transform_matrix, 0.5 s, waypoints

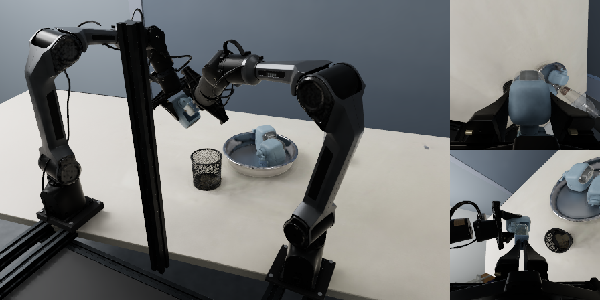R 255 38 255, 61 52 -60, -12 -68 -72, 3. L 332 120 190, 24 -28 -93, 78 -51 36, 60. Camera -594 -331 649, 82 28 -50, 33 -94 0
right matrix: 0.786 -0.120 0.606 0.255 -0.508 -0.683 0.524 0.038 0.351 -0.720 -0.599 0.255; gripper: 0.003
left matrix: 0.577 0.779 0.244 0.332 0.811 -0.511 -0.285 0.120 -0.097 0.362 -0.927 0.190; gripper: 0.060

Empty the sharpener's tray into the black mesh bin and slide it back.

right matrix: 0.785 -0.130 0.605 0.252 -0.507 -0.696 0.508 0.033 0.355 -0.706 -0.613 0.254; gripper: 0.000
left matrix: 0.576 0.782 0.240 0.331 0.811 -0.509 -0.288 0.119 -0.103 0.360 -0.927 0.190; gripper: 0.019
